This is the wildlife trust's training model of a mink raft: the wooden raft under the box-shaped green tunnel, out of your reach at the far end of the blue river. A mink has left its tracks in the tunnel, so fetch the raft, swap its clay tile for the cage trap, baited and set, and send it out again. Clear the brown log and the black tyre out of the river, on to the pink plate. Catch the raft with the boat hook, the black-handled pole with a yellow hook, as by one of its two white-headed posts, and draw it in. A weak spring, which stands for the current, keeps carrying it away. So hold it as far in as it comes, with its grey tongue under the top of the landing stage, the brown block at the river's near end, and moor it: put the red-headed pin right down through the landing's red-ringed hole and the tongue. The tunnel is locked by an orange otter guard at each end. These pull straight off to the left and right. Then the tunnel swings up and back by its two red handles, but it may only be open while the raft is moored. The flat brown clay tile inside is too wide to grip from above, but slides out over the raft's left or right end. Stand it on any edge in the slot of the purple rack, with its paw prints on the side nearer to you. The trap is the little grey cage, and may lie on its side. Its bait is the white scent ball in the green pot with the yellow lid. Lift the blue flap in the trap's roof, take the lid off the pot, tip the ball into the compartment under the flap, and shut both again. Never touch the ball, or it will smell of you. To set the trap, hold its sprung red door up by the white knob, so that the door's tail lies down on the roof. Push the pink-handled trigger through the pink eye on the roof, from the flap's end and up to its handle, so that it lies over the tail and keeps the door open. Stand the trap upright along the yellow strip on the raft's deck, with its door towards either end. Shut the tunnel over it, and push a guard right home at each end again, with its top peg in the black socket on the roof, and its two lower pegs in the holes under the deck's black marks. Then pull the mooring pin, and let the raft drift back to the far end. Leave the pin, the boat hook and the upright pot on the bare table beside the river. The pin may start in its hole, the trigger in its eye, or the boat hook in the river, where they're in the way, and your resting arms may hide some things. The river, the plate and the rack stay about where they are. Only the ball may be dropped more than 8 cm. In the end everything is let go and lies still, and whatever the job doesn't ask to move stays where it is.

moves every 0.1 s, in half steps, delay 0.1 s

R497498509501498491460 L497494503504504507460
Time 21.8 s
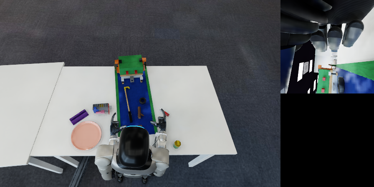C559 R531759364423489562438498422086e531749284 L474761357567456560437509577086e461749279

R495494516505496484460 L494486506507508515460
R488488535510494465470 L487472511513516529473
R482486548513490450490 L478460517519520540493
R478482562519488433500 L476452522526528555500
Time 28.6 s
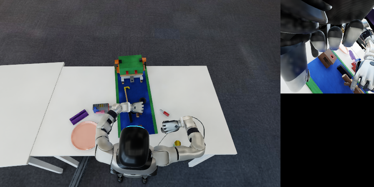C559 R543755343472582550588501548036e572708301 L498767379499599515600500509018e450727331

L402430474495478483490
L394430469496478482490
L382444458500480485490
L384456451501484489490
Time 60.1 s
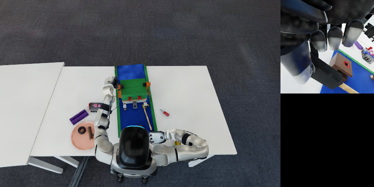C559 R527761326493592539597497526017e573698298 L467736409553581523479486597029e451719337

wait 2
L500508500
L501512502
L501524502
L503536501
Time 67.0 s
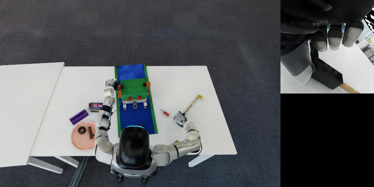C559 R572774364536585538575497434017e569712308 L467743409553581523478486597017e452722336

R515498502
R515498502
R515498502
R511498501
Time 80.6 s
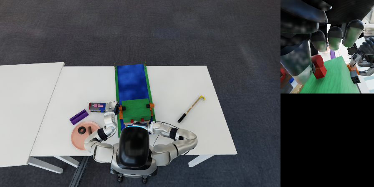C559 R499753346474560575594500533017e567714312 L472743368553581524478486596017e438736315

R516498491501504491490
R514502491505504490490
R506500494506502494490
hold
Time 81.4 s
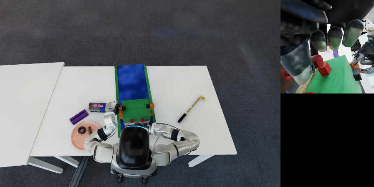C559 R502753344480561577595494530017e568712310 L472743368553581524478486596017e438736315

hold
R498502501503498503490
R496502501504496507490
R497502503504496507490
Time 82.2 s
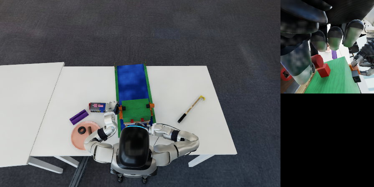C559 R501754344476558578595497532017e568714310 L472743368553581524478486596017e438736315

R501516502
R501518502
R500518500e495500512
R500516500e493496513
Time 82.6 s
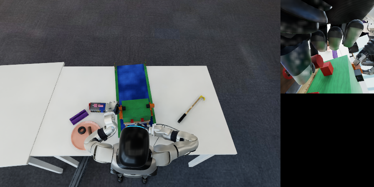C559 R501757345476558578595497531017e568715310 L472743368553581524478486596017e438736315

R502518499
R502520499
R500518500
R499518498
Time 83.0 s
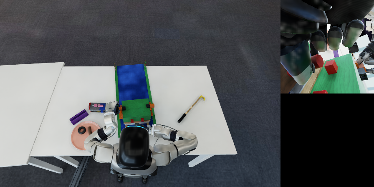C559 R501759345476558578595497531017e567715311 L472743368553581524478486596017e438736315

R499518498
R499518498e493500513
R501512497e495496512
R501508497
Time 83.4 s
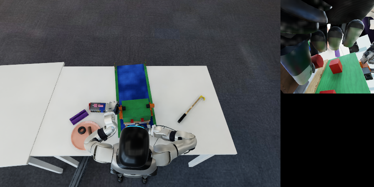C559 R501761345476557578595496532017e566716312 L472743368553581524478486596017e438736315

R501506497
R502506499
R500506500
R500506500
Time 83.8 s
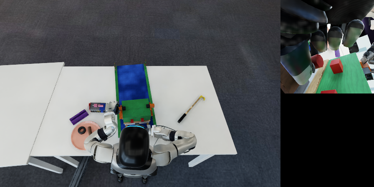C559 R501761345476557578595497532017e566716313 L472743368553581524478486596017e438736315

R500504500
R500504500
R502504499
R502504499497502499518 L495502497
R501504497497502499518 L489502497
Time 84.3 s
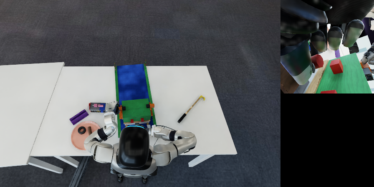C559 R501761345475557578595497532017e566715313 L472743368553581524478486596017e438736314

R503496495497502499513 L480502496
R501480497 L470502497
R503460489 L456488501
R504446486499504504500e513456494 L447472504
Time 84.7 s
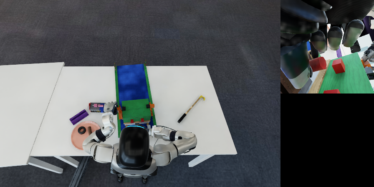C559 R502760343477559578595495531027e567712312 L468744367554581522479487597017e435735313

R509408503490520514500e519436486 L447428519503494501490
R515382520478536524500 L449390537506488500490
R523376533470552531500 L448368569519480500490
R520382538465556536500 L445350597534476502490
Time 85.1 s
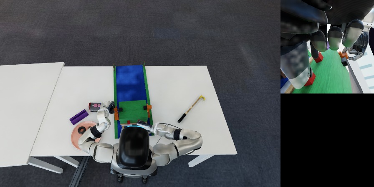C559 R506742347487564576599506512027e570702309 L462733371553583518478493597017e432729317

R521416540464560539500 L454414592516478499490
R523444541464562539500 L455474583499482498490
R526470542466564538500 L453510584504480499490
R529480545467564536500 L457528583506482500490
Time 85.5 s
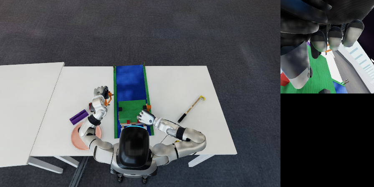C559 R511732354498578562593525472027e571697306 L455725386551582527468489594017e434723325

R530488547467566536500 L463564568506486500490
R532490547467566536500 L468586558507490502490
R532492549469566535500 L475598546507492502490
R534494548468568533500 L480594542509494501490
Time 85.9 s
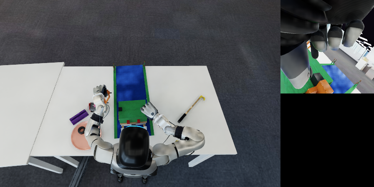C559 R515731361501590543569531435027e570699310 L451742396549582530462489592017e439728325

R538502553468568533500 L483570526507496502490
R545510557468570533500 L479570507498494501490
R548518560470570532500 L479552494492492501490
R549524562470570532500 L484526495494492500490
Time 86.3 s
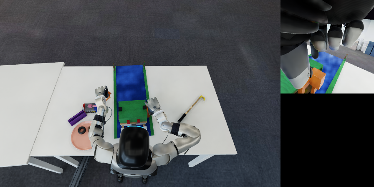C559 R519735369495598521533522408028e567703315 L450753399549581532462487592017e443731325

R537512543483548520500 L490502501
R525496526497526509500 L495490506
R514488512503510503500 L497490505
R507486510504504501500 L497490505
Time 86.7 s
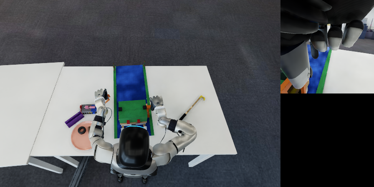C559 R523738373490599513513515402028e564706319 L449754398549581532460488591017e443732324

R505486509504504501500 L497490505
R505488509506504500500 L497490505
R504488507506502500500 L499490504
R502490506 L499490504
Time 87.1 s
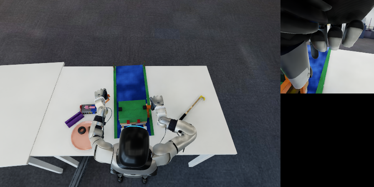C559 R524737374490598514511515402028e564706319 L448754398549581532460488591017e443732324

R501494504 L499494503
R501496502 L501494502
L501496502
hold
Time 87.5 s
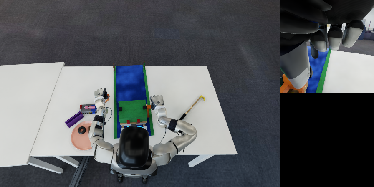C559 R524737374490598515512516402028e564706319 L448753399548581533460487591017e443732325

hold
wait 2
R498500501497502499500
R495500497494502495500
R487502493487502492500
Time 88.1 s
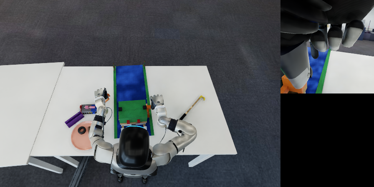C559 R523736375491598515511516402028e563705320 L449753399548581533460487591017e443732325

R482506491482502489500
R477506488477502488500
R479510486474504485500
R489510491482504489500
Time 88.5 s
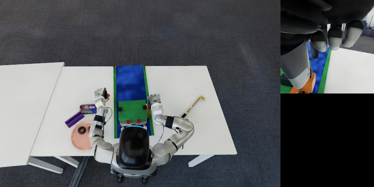C559 R519735373498600505512505401028e560702324 L449753399548581533460487591017e443732325

R498510494490504495500
R505510496
R499506498
R499506498
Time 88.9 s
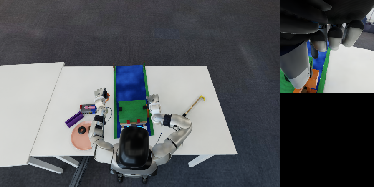C559 R519736373500600501510501401028e558700326 L449753399548581533460487591017e443732325

R499506498
R499506498
R499504498
hold
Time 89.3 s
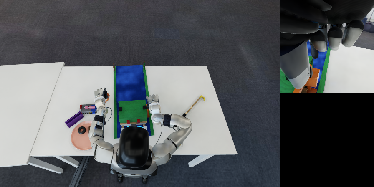C559 R519736373500600501511501401028e558701326 L448753399548581533460487591017e443732325

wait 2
R500506500 L500494500
R500512500 L500488500501500497490
R500522500 L502474499503502495490
R500528500499500498500 L504464501504502492490
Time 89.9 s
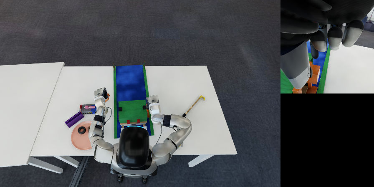C559 R519739372500600500510500401028e558702326 L448752399549581533460487591017e442731324

R501530502 L496446493511502474490
R501528502 L491436484516502457490
R501518502 L485444478519504441490
R501506502 L486458477522506436490
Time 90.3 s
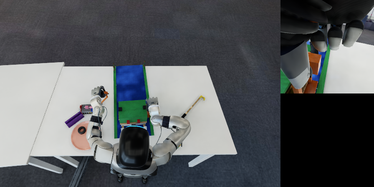C559 R519744372501600499510498401028e558705326 L446743397563568538458488590017e439732322

L484478476525508433490
L485490478527506433490
L487508479526506435490
L483522480523504440490
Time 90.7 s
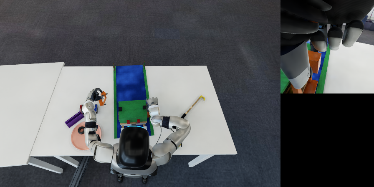C559 R519744372501600499510499401028e557705326 L443742393584534543457493590017e439736316

L486534483518504452490
L487542485515504462490
L493540490510502478490
L498536494505500488490
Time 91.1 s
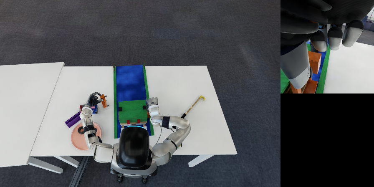C559 R519744372501600499510499401028e558705326 L440750390589512544457496590017e440738314

L504518499505500494490
L504508499503500495490
L506502498
L506500498
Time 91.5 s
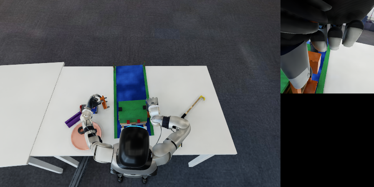C559 R519744372501600499510499401028e558705326 L440752390589511544456495590017e440738314

L506498498
L504498499
hold
hold
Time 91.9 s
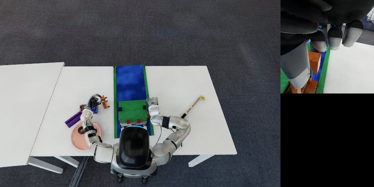C559 R519744372501600499510499401028e558705326 L441752390589509544457495590017e440739314

hold
hold
hold
hold
R500498500500500500470
